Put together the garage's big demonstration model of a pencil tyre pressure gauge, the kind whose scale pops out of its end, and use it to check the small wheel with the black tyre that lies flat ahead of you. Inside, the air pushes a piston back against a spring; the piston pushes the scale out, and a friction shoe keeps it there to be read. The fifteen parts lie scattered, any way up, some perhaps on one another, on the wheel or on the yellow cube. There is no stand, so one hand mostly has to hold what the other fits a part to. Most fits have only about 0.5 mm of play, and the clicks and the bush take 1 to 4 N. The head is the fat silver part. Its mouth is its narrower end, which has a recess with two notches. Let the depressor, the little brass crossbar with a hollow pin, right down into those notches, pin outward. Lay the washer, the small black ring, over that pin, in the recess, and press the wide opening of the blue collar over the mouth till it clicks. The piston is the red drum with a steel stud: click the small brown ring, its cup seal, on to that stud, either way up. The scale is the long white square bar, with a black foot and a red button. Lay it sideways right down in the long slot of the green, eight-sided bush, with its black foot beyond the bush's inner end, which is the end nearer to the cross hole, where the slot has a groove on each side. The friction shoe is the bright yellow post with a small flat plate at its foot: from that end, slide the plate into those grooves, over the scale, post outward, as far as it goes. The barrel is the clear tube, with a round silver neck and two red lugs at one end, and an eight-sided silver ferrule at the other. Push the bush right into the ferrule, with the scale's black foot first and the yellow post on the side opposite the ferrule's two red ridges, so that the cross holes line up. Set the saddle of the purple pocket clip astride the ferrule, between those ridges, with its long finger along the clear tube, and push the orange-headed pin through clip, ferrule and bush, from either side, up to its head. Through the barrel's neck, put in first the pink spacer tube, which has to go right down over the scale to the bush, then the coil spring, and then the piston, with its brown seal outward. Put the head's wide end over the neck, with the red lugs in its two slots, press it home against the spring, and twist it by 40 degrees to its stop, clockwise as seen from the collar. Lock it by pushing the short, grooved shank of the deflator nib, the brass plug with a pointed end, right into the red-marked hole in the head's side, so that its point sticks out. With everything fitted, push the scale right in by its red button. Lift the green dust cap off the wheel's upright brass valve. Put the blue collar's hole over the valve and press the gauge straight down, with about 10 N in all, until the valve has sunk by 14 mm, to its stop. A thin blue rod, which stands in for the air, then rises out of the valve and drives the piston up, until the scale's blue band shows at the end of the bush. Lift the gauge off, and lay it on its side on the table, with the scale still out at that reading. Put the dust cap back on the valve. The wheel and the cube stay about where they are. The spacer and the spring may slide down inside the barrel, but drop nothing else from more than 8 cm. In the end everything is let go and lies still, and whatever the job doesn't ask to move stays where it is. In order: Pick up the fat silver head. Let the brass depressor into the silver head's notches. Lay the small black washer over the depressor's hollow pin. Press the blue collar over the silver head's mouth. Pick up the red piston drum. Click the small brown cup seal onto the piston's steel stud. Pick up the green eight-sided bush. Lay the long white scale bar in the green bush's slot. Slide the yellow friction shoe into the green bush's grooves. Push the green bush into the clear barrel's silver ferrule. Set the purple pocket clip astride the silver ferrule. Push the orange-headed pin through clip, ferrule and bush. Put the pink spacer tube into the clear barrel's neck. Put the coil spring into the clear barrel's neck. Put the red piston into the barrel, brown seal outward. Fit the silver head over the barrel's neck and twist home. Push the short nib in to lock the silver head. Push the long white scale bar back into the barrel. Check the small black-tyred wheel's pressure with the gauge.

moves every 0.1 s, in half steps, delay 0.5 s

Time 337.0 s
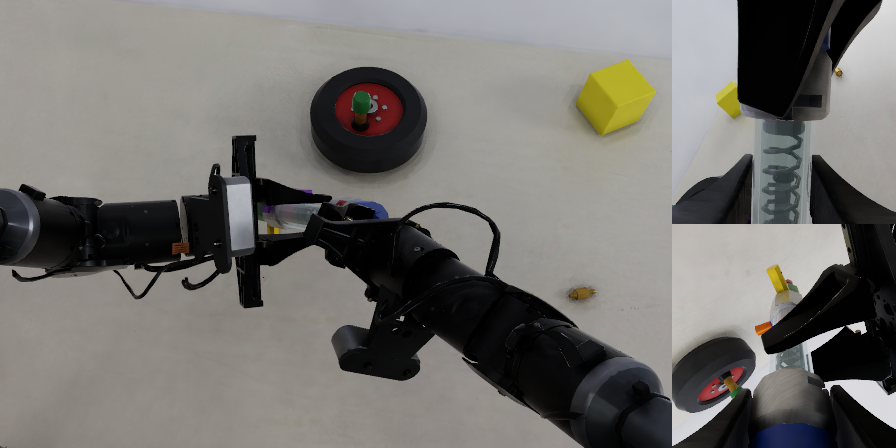C561 R504638328451555568423437495044 L501646333593528523502559420030

R500518498 L511486490501504494490
R499518496 L511486490501504494490
R497518496 L511484490501504494490
R497518496 L511484490501504494490
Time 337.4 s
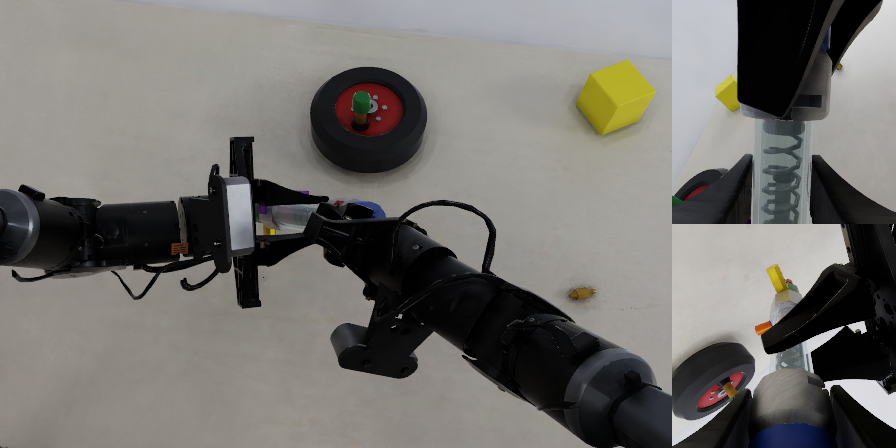C561 R503640329450554567424436495044 L500647334592529524502559419030

R499518496 L511486490501504494490
R500518498 L511486490501504494490
R499514496488506504490 L511486490501504494490
R497510494481514511490 L511486490501504494490
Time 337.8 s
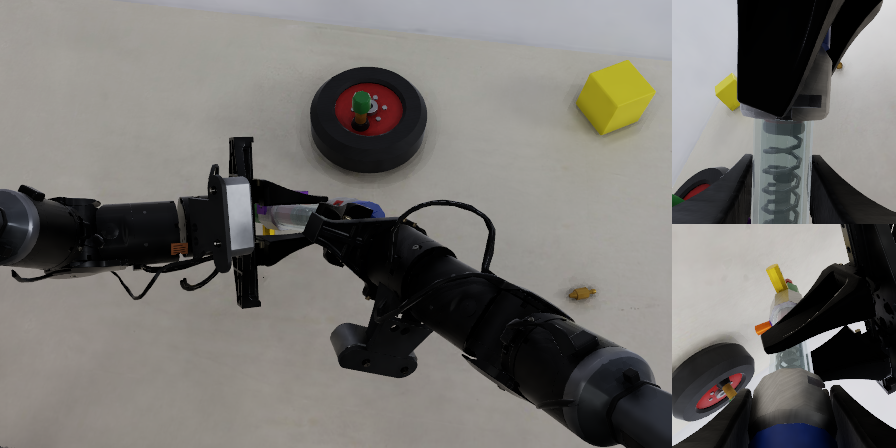C561 R503640329450554567424436495044 L500647334592530524503559419030

R499508494476522514490 L510486488501506496490
R499506492474526514490 L510488488501506496490
R500504490474528516490 L510488488501506496490
R501502492474528518490 L510488488501506496490
R499502492474526516490 L508488489501506496490
R497504494474524516490 L509490491
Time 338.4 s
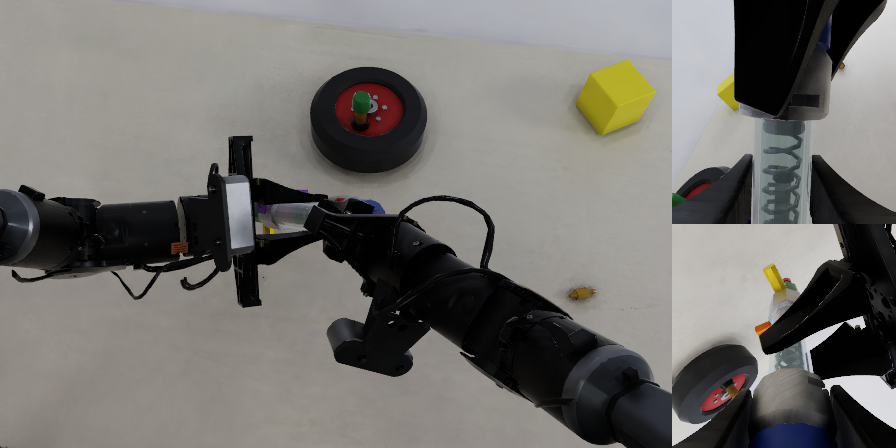C561 R503640329451555567426433501044 L500647334592529525503558419030

R497506492478520515490 L507492491
R495508491480516513490 L507492493
R495508493483514511490 L507492493
R495508493483514511490 L507492493
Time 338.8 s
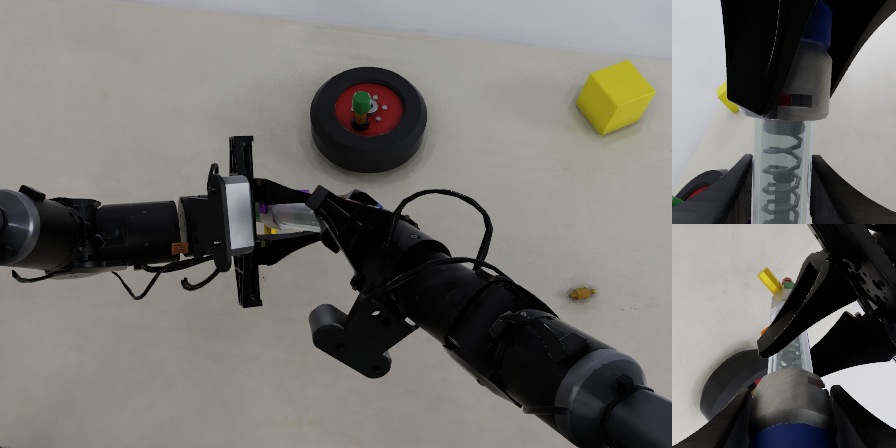C561 R503639329457560567435428523044 L500647334593528524504558419030

R495506495482518513490 L507492493
R495506495478522515490 L507494493
R493506495476524518490 L507494493
R493506495475526520490 L505494493
